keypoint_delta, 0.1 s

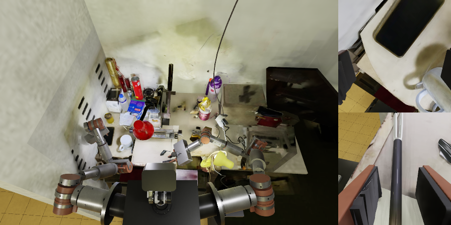R -16 1238 480, -73 66 -17, -22 0 98, 28. L -508 1231 642, -5 97 26, 78 -13 61, 72. Camera 1373, -2 82 57, 100 2 0

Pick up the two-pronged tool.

R501502500499500504500500495 L500500500500500500500500500
